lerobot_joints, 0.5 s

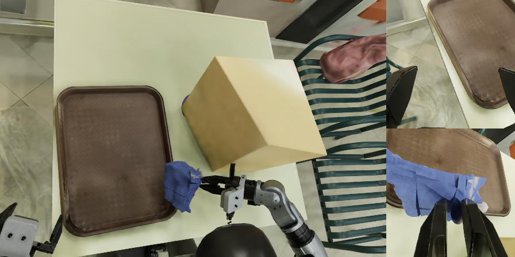R joints -7 -65 0 -35 16 -1 55, 210 -87 167, 24 79 -57, 87 9 49, 12. L joints 15 39 77 -51 -15 77 -84, 154 286 196, 76 -27 -58, -33 -94 1, 82. Camera 136 212 870, 28 -36 -89, -6 -93 35
{"right_j1.pos": -7.3, "right_j2.pos": -65.4, "right_j3.pos": 0.4, "right_j4.pos": -34.7, "right_j5.pos": 15.6, "right_j6.pos": -1.4, "right_j7.pos": 54.8, "right_grip.pos": 14, "left_j1.pos": 15.3, "left_j2.pos": 39.3, "left_j3.pos": 76.6, "left_j4.pos": -50.6, "left_j5.pos": -14.8, "left_j6.pos": 77.3, "left_j7.pos": -83.7, "left_grip.pos": 100}

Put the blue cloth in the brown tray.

{"right_j1.pos": -37.9, "right_j2.pos": -64.8, "right_j3.pos": 29.2, "right_j4.pos": -38.8, "right_j5.pos": 19.1, "right_j6.pos": 13.5, "right_j7.pos": 43.9, "right_grip.pos": 0, "left_j1.pos": 15.3, "left_j2.pos": 39.3, "left_j3.pos": 76.6, "left_j4.pos": -50.6, "left_j5.pos": -14.8, "left_j6.pos": 77.3, "left_j7.pos": -83.7, "left_grip.pos": 100}
